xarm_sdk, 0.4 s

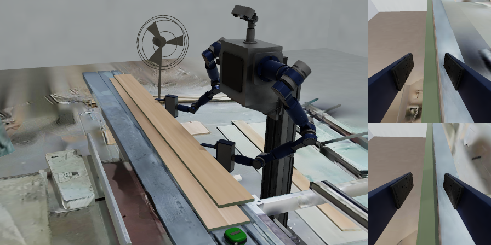R 194 -955 19, 60 -80 0, 0 0 -100, 53. L 202 -66 21, 60 -80 0, 0 0 -100, 53. Camera 950 1673 865, -32 -88 -34, -94 35 0
right.set_servo_cartesian([193.7, -954.8, 19.0, -90.2, -0.1, -143.0])
right.set_gripper_position(522)
left.set_servo_cartesian([202.2, -66.0, 21.2, -90.0, 0.3, -143.0])
left.set_gripper_position(526)

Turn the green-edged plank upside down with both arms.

right.set_servo_cartesian([194.4, -954.8, 19.3, -90.2, -0.1, -143.0])
right.set_gripper_position(132)
left.set_servo_cartesian([202.7, -65.7, 21.1, -90.1, 0.3, -143.6])
left.set_gripper_position(132)
